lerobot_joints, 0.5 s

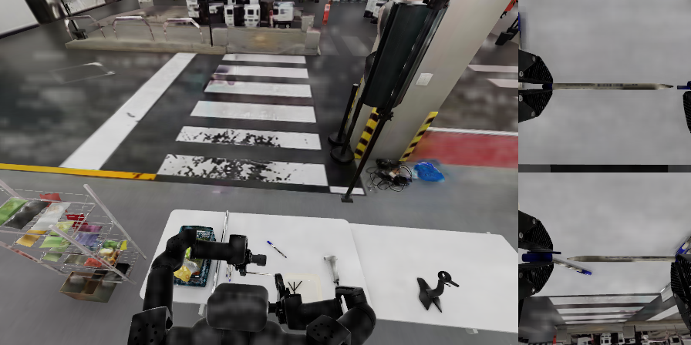R joints -54 -47 115 -121 -23 59 -55, 373 -147 105, 85 18 -49, 50 -2 86, 12. L joints -84 18 -109 -96 50 66 -23, 392 42 110, 0 -4 -100, -100 4 0, 6. Camera -56 -59 1377, 70 3 -72, 5 -100 1
{"right_j1.pos": -53.5, "right_j2.pos": -47.2, "right_j3.pos": 114.9, "right_j4.pos": -120.7, "right_j5.pos": -23.5, "right_j6.pos": 59.0, "right_j7.pos": -54.6, "right_grip.pos": 12, "left_j1.pos": -83.7, "left_j2.pos": 18.0, "left_j3.pos": -108.7, "left_j4.pos": -95.6, "left_j5.pos": 49.6, "left_j6.pos": 65.5, "left_j7.pos": -22.8, "left_grip.pos": 7}

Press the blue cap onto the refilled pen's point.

{"right_j1.pos": -52.0, "right_j2.pos": -44.1, "right_j3.pos": 112.7, "right_j4.pos": -120.5, "right_j5.pos": -25.1, "right_j6.pos": 61.9, "right_j7.pos": -55.7, "right_grip.pos": 0, "left_j1.pos": -83.7, "left_j2.pos": 18.0, "left_j3.pos": -108.7, "left_j4.pos": -95.6, "left_j5.pos": 49.6, "left_j6.pos": 65.5, "left_j7.pos": -22.8, "left_grip.pos": 0}
